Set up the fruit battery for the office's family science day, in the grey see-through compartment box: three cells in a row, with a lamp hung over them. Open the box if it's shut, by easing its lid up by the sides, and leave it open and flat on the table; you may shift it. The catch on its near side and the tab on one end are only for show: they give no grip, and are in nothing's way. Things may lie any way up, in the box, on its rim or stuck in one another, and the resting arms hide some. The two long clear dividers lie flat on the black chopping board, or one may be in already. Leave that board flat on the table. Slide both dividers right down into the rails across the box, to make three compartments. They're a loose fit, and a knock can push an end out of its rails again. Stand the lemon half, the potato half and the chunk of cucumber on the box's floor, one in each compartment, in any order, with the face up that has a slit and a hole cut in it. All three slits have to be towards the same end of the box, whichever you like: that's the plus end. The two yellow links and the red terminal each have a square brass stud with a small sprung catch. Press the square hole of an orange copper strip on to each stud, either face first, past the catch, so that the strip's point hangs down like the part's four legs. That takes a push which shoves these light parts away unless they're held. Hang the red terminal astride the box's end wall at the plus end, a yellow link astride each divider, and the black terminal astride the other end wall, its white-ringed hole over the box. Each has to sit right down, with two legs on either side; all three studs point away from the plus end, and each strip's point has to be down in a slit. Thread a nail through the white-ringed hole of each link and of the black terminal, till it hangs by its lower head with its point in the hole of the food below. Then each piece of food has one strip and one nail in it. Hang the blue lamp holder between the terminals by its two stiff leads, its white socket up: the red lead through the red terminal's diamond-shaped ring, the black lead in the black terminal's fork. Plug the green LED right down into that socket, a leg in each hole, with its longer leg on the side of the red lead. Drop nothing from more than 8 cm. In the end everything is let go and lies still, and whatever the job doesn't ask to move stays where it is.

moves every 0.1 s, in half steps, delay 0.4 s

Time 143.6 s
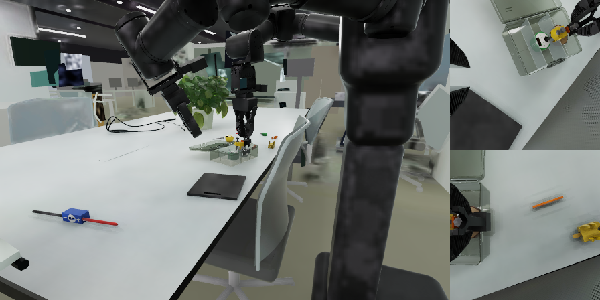C515 R519550490502600504574501432018e560445526 L479538438539587531541513410021e508463361

R501462498
R498428495
R484430519499508506540
R482452549496516507540
R487470554497516505532
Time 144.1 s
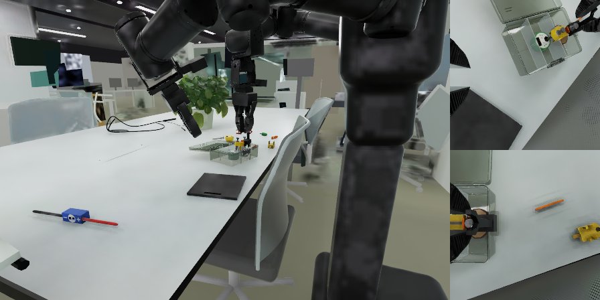C515 R519546490502600504574501432018e561442526 L479538438539587531541513410021e508463361

R487484554497516505515
R484492564496518507505e531488531
R484496568496520507500e533488532
R484500568498520508500
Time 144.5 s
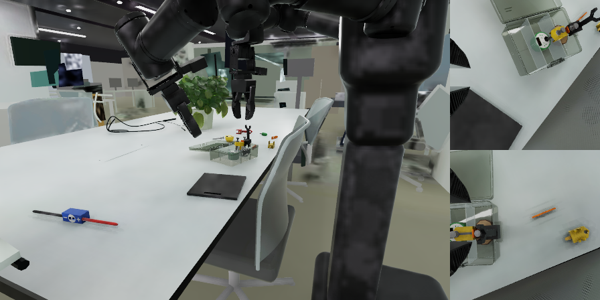C515 R517534495500600502569502428049e566436530 L479538438539587531541513410021e508463361

R483506570496522509500
R484508568496520509500
R486516564496520507500
R484520564495520506500
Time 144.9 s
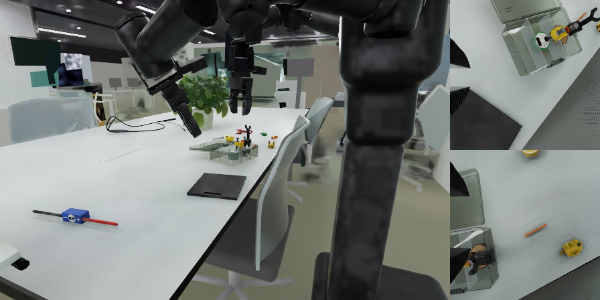C515 R514533508495600500559503419058e572435536 L479538438539587531541513410021e508463361

R486522564495520506500
R488528561496520507500
R489534559496522507500
R490536557495520506500
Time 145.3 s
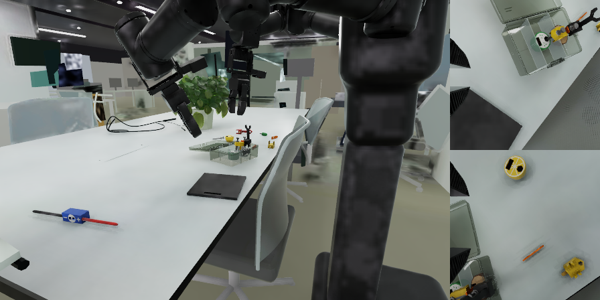C515 R511535521489599499546504412058e577438543 L479538438539587531541513410021e508463361

R490542553495520506500
R490548548496520507500
R493548541496520507500
R498530526496512503500
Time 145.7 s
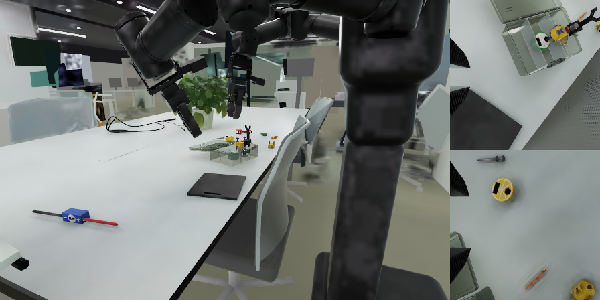C515 R508541534483599498533503406058e581443547 L479538438539587531541513410021e508463361

R499528515497508501500
R496530513498510504500
R499532511498510504500
R499524511498508504500
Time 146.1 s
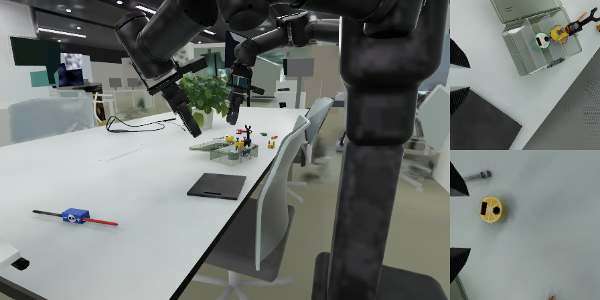C515 R506549543478598497520502402058e583449550 L479538438539587531541513410021e508463361

R498518508
R499514506499504502500
R497512505499504502500
R500512504497504501500
